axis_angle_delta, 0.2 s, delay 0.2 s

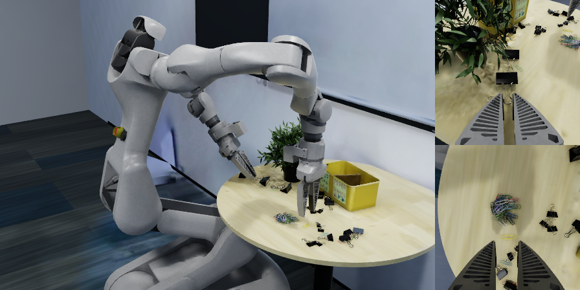R 253 -297 62, 0 0 -100, 94 34 0, 46. L 265 81 33, 41 -48 -77, -76 -65 -1, 19. Base. Camera -653 -1492 819, 41 84 -34, 90 -44 0

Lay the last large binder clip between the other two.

right position: 0.0 0.0 0.0; rotation: 0.06 -0.88 0.48 0.1; gripper: 4.5
left position: -0.4 0.0 -0.5; rotation: -0.14 0.98 -0.15 0.8; gripper: 3.0
base: 0.0 0.0 0.0
